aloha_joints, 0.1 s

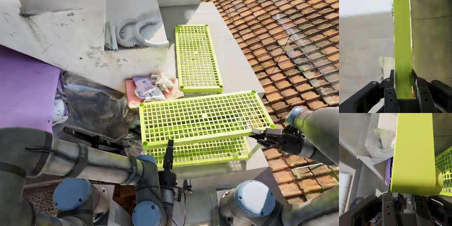R joints -128 -98 -129 -137 160 -99, 251 -360 305, 31 95 2, 8 -1 -100, 32. L joints -169 -92 -139 -114 198 -75, 190 -23 308, 99 -10 8, 8 3 -100, 32. Camera -153 -29 1019, 57 2 -82, 3 -100 0
[-2.942, -1.604, -2.429, -1.993, 3.454, -1.304, 0.36, -2.240, -1.708, -2.247, -2.394, 2.793, -1.727, 0.36]

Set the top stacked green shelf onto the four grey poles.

[-2.940, -1.599, -2.454, -1.952, 3.447, -1.291, 0.00, -2.237, -1.699, -2.276, -2.375, 2.796, -1.730, 0.00]
